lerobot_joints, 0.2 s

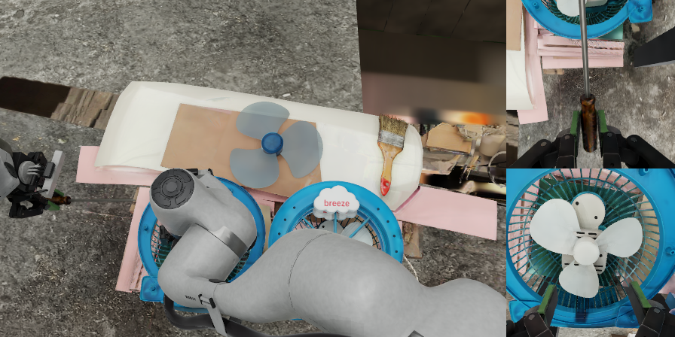R joints 19 14 31 -125 -15 137 51, 362 137 180, 4 -4 -100, 21 -98 4, 80. L joints 17 -15 12 -140 -14 117 128, 383 431 284, 0 -30 -95, -100 0 0, 19. Camera 78 -7 1261, 39 5 -92, 12 -99 0
{"right_j1.pos": 18.8, "right_j2.pos": 14.5, "right_j3.pos": 31.4, "right_j4.pos": -125.5, "right_j5.pos": -15.1, "right_j6.pos": 136.8, "right_j7.pos": 50.8, "right_grip.pos": 93, "left_j1.pos": 16.9, "left_j2.pos": -14.5, "left_j3.pos": 12.1, "left_j4.pos": -140.1, "left_j5.pos": -14.3, "left_j6.pos": 116.7, "left_j7.pos": 128.0, "left_grip.pos": 22}

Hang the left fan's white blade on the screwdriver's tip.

{"right_j1.pos": 19.4, "right_j2.pos": 17.2, "right_j3.pos": 30.6, "right_j4.pos": -125.6, "right_j5.pos": -16.4, "right_j6.pos": 140.0, "right_j7.pos": 52.0, "right_grip.pos": 94, "left_j1.pos": 16.9, "left_j2.pos": -14.5, "left_j3.pos": 12.1, "left_j4.pos": -140.1, "left_j5.pos": -14.3, "left_j6.pos": 116.7, "left_j7.pos": 128.0, "left_grip.pos": 0}
